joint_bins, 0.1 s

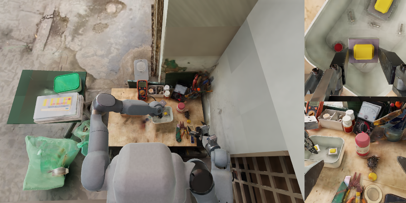R joints -123 69 70 136 28 -28 -30, 295 -320 260, 78 25 -58, 29 -96 -2, 101. L joints -17 -83 91 -82 -129 36 -38, 413 -81 54, 10 -10 -99, -70 -72 0, 40. Camera 60 -19 1337, 35 -1 -94, -2 -100 0

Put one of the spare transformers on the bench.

128 128 128 128 128 128 128 255 127 128 128 127 128 128 128 0
